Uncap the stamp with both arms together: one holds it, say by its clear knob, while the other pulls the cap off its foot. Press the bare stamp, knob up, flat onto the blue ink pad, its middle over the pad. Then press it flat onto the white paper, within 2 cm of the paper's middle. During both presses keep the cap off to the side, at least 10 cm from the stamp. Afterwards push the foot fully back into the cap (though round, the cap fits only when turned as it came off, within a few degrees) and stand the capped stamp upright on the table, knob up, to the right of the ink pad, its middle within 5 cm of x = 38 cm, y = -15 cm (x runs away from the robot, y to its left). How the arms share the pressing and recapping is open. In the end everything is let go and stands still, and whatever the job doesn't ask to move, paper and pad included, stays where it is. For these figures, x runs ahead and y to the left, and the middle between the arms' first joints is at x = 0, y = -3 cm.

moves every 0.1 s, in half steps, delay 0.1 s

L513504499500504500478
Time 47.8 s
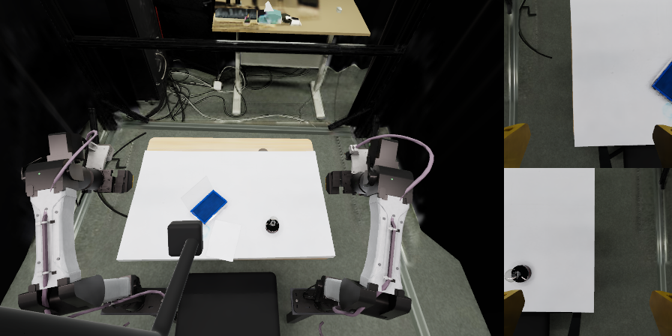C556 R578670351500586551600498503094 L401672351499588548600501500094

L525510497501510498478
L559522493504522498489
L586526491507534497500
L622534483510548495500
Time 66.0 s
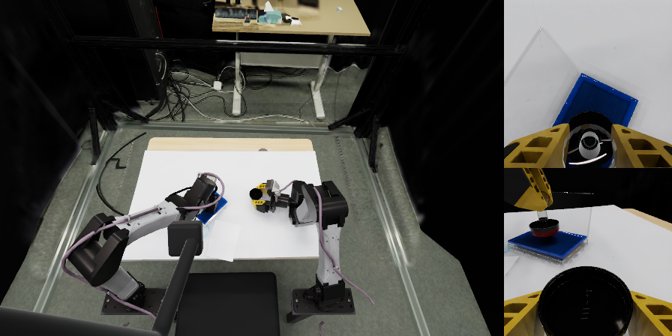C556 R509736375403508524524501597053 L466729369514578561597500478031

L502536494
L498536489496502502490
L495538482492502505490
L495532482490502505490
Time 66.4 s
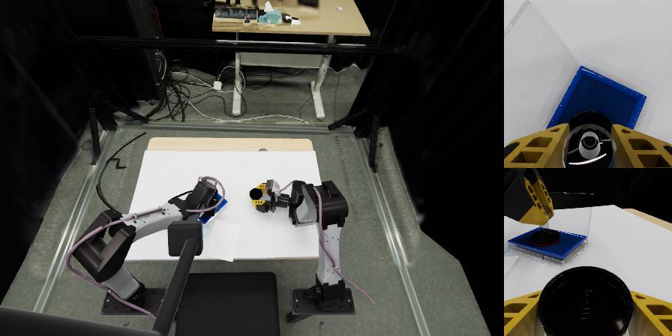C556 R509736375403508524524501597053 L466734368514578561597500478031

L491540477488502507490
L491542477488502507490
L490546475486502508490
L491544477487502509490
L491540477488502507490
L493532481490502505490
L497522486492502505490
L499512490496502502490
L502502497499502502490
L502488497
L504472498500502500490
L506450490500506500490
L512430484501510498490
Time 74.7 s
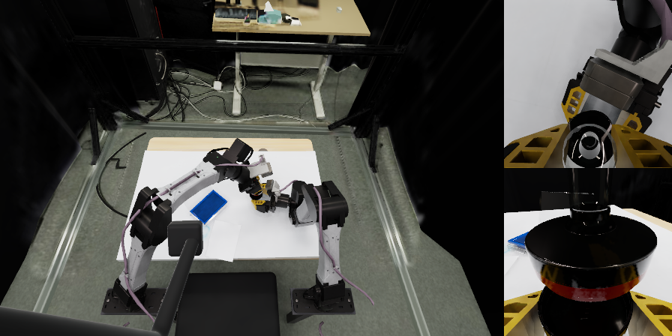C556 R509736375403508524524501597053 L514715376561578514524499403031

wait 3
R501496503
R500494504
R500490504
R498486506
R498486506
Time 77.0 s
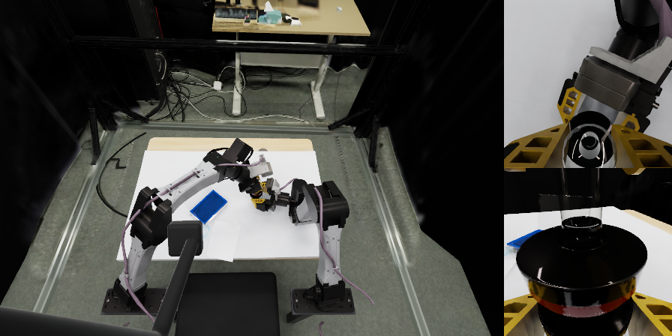C556 R509734376403508524524502597053 L515715376561578514524499403031

R500484500
R501482498
R501482498
R501486498
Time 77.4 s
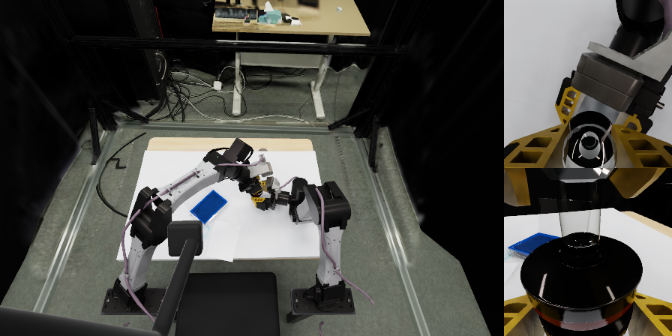C556 R509732376403509524524502597053 L515714376561578514524499403031

R501484498 L498504499
R499484497503494499490 L498506499
R499486497504486500490 L498504499
R498484499508490503490 L498504499
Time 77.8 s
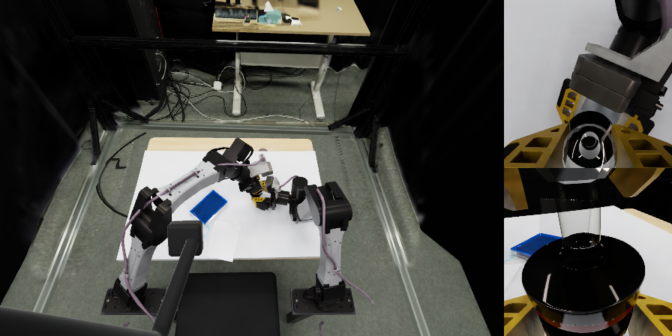C556 R509732376403511522523506597053 L515714376561578514524499403031

R502484501511498502490 L498506499
R503486499508510503490 L498506499
R504486500508520503490 L497506498
R503490499503514502490 L495510497
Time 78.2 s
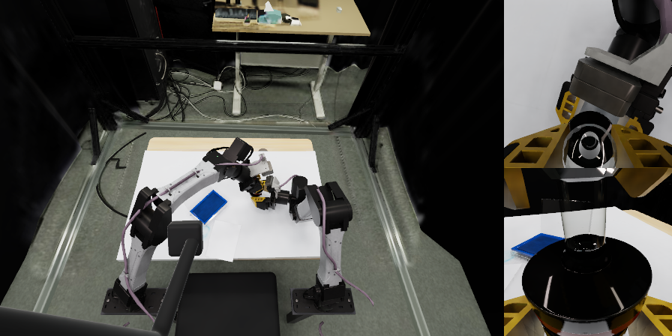C556 R509731376404509525526501597053 L515713376562577514523499403031

R500492500499506502490 L494512498
R500492500500498500490 L494512498
R500492500502494501490 L494512498
R502490501503494502490 L494510498
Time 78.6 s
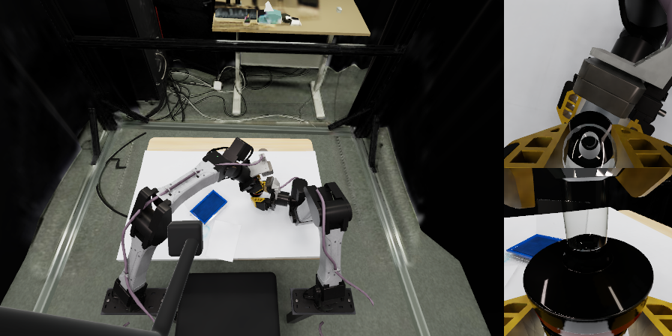C556 R509732376404510526527504596053 L515714376562577514523499403031

R501486503506494502490 L496506500
R501486503508494503490 L496506500
R501484503508496503490 L497504501
R502482504511496502490
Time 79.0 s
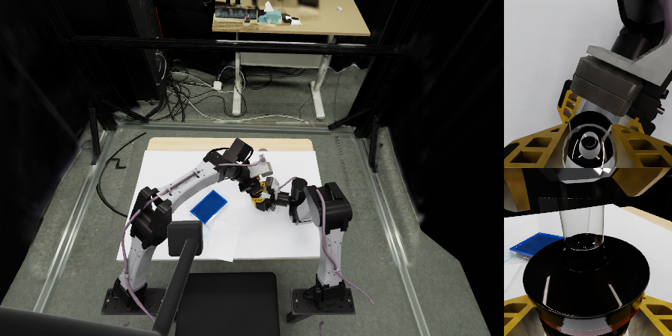C556 R509732376404511525526506596053 L515714376562578514523499403031

R501482503510496504490
R499482502508496503490
R497486501506496502490
R497490501 L498508499
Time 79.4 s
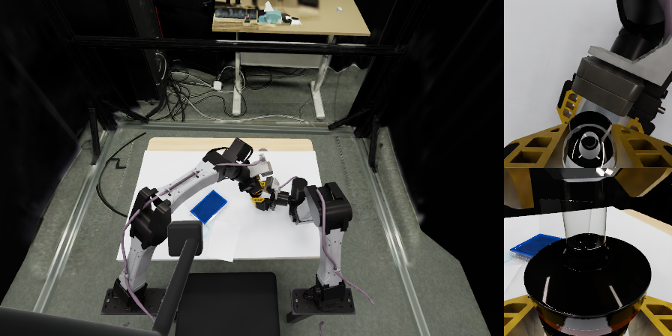C556 R508731375403510524525503597053 L515713376562577514523499403031

R499492502 L498508499
R501492503 L498510499
R501494503 L498512499
R501494503 L498512499
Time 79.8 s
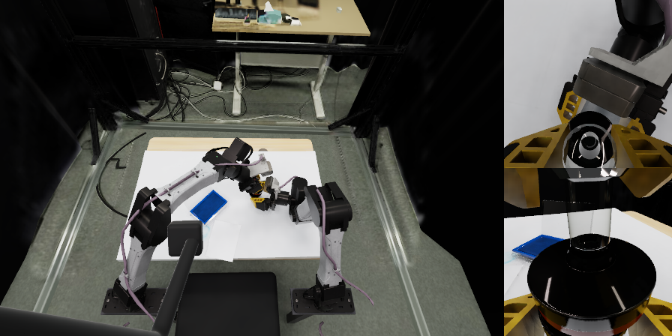C556 R508731375403509523524503597053 L515713376562577514523499403031

R501494503 L498512499
R501494503 L498512499
R501494503 L498512499
R501496503 L498512499
R501494503 L498510499
R501494503 L498510499
R501494503 L498510499
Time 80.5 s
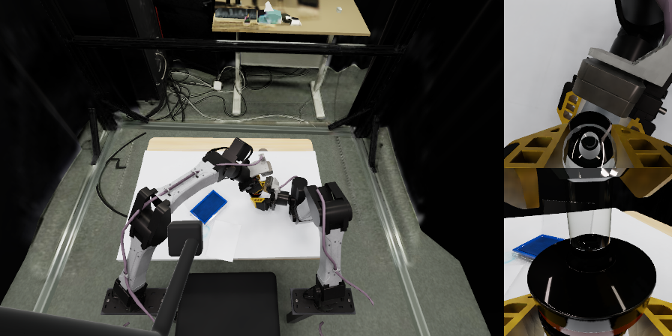C556 R508731375403509523523503597053 L515713376562577514523499403031

R501494503 L498510499
R501502503 L498510499
R501510503 L498510499
R501522503 L498510499
R501534503 L498510499
R500544500 L498514499
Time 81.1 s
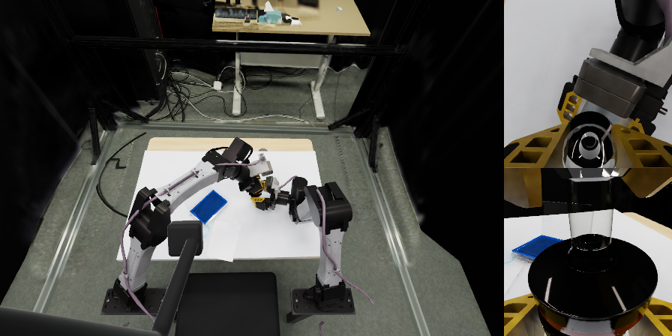C556 R508730376403508523524500597053 L515712376563576515523500403031

R500556500 L498520499
R501556498491500499490 L498520499
R502556494488500497490 L498520499
R503556492485500498490 L498518499
